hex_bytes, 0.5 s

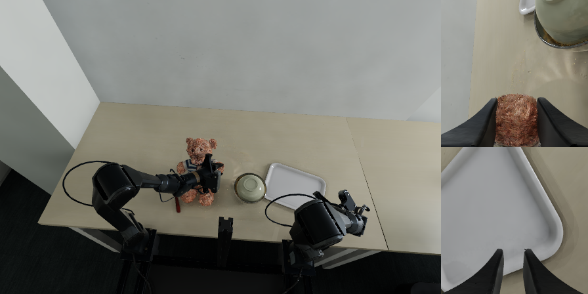R 400 885 326, -8 85 53, 51 49 -70, 17. L 9 837 469, 67 48 57, -8 81 -59, 32. Camera 961, 1 82 57, 100 -1 0

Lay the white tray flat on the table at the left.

84F9EB7A08E07709B8D76800800800800800800FFF
